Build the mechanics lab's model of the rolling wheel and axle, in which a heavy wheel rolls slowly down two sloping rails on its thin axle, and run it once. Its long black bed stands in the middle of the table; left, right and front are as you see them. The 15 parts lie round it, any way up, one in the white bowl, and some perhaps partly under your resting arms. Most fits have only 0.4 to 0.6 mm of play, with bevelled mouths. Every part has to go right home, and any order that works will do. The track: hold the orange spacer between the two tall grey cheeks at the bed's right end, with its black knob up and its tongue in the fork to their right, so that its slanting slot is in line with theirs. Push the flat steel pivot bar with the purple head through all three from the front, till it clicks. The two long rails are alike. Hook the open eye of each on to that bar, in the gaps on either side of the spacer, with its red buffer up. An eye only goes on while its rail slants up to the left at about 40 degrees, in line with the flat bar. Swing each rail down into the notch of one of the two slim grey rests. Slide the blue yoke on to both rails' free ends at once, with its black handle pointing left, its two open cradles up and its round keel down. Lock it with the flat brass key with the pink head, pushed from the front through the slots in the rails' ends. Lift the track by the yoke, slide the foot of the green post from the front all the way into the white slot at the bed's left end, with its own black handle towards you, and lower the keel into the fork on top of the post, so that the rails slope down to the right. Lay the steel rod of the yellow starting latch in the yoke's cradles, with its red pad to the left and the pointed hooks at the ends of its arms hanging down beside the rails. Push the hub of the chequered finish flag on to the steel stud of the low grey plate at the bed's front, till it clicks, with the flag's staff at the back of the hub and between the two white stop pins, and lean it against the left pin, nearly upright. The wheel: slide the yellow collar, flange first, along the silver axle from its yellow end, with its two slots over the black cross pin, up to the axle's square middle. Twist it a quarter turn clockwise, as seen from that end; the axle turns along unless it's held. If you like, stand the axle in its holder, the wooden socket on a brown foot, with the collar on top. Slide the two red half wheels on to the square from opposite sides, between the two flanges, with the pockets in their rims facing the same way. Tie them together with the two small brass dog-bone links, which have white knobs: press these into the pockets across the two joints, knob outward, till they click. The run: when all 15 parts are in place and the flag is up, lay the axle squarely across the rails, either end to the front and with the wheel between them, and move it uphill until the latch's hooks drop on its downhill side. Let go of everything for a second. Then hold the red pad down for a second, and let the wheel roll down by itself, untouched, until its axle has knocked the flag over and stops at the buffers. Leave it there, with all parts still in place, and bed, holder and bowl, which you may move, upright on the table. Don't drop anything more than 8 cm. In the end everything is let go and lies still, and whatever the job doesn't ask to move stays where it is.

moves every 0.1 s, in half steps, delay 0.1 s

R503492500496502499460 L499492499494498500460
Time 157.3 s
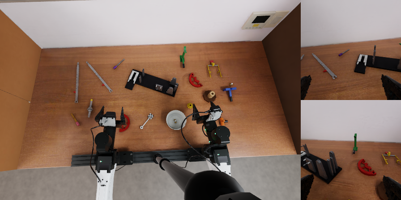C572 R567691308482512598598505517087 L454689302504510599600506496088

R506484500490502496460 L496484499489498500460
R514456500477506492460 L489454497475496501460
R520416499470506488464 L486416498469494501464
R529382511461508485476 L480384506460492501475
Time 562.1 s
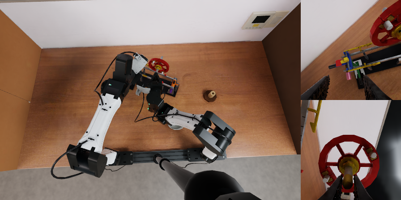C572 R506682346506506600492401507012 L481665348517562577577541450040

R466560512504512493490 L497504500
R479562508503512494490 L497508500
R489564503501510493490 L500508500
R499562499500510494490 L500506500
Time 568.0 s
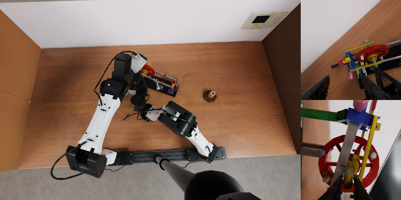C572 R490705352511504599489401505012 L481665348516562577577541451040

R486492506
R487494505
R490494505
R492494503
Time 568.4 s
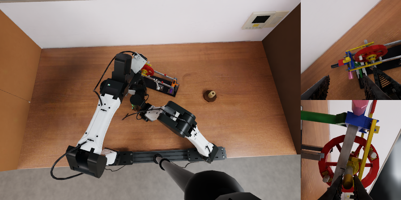C572 R489705352511504599489401505012 L481665348516562577577541451040

R492494503
R492494503
R494494503
R496496502
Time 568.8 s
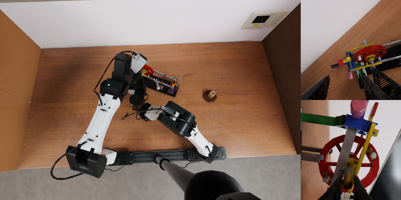C572 R488704352510504599489401505012 L481665348516562577577541451040

R499496501
hold
hold
hold
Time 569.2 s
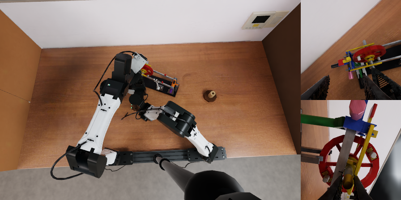C572 R488704352510504599489401505012 L481665348516562577577541451040

R500498500500500500532
R500498500500500500532
R503500500500500500522
R506506497
R506508497
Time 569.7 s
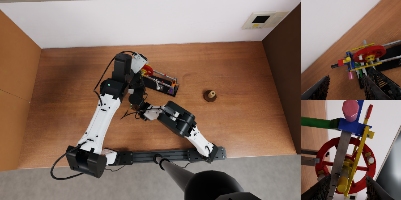C572 R488703353510503599490401504042 L481665348516562577577541451040

R506508497
R506508497
R506506497
R506508497
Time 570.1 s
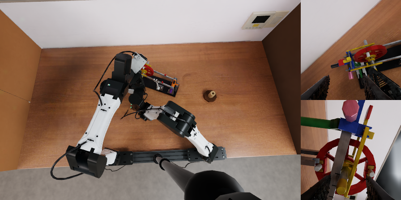C572 R488703353510503599490401504042 L481665348516562577577541451040

R504506498
hold
hold
hold
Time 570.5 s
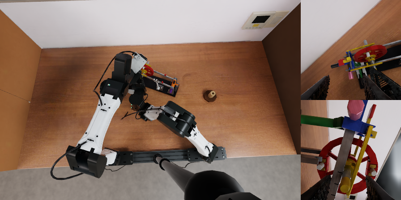C572 R488704352510504599489401505042 L481665348516562577577541451040

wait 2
R498498493 L500504508497498497500
R497496486 L498508517491496495500
R496496469 L490516540481488488500
R493492455 L486508564478480479500
R487468441502496507500 L481506584477470469460
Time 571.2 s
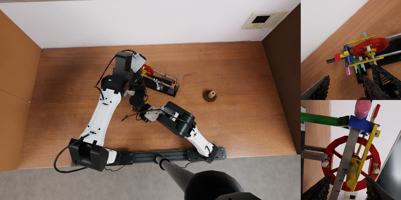C572 R488707349510505599487401506042 L478673352512572568580534450040

R484444435502494513500 L477518591471464464460
R480404437502486524500 L475526584471464464484
R480384440499480530500 L478528576475464465500
R483388448498478534500 L486520556482470469500
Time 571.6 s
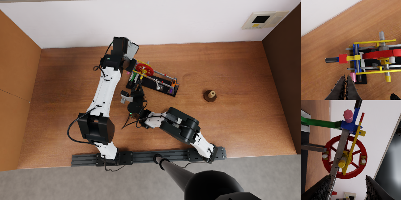C572 R486696338503506600491401506042 L471683364509584553592514462000

R483402454498478534500 L493512545489476473500
R484440465498482526500 L499508533495482479500
R485468475498484517500 L503508525500488483500
R488488486497488509500 L509508517503494489500
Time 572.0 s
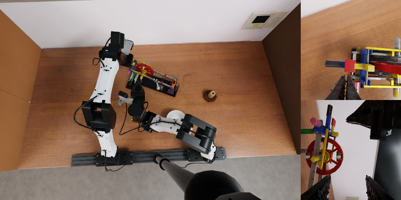C572 R485683333495506600505400506042 L468689369510588547596504472000

R490496490497492506500 L510506515505496491500
R490494493499494504500 L510510510504498493500
R490492493499494504500 L509518503501500493500
R491492495 L509514503501500493500
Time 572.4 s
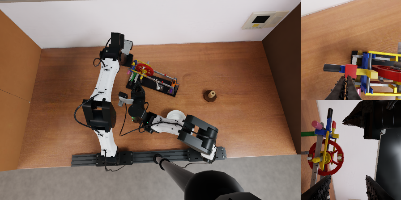C572 R485684333494507600506400507042 L468692370511587548596503474000

R493492493 L509508503501500493500
R494490494 L509500503503500494500
R496494496 L507498504503500494500
L507494504
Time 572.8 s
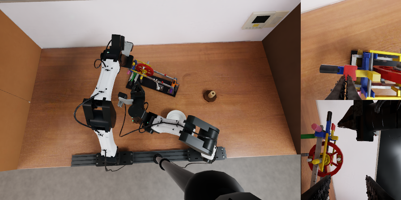C572 R484682332491507599507401508042 L468694370511587548596502473000

L507492504503500494500
L507492504503500494500
L507492504503500494500
L506492503
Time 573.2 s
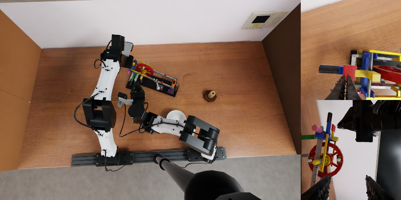C572 R484682332491507599507401508042 L469694370512587548596501473000

L504492501
L501494501
L501494501
L501494501
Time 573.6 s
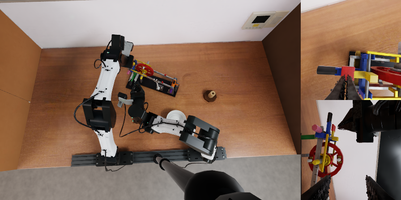C572 R484682332491507599507401508042 L469694371514587548596499474000

L500494500
L500494500
L500496500
L500496500
L500496500
L500496500
hold
hold
hold
L500496500
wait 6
L500500500
L500504500
L499512499
L498520496
L498520493
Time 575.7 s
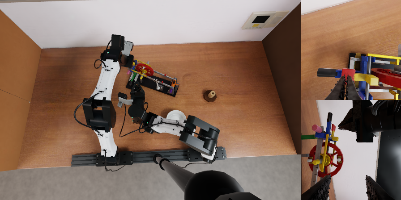C572 R484682332491507599507401508042 L469695371514586549596500474000

L498516493
L498514496
L497514494
L498516493
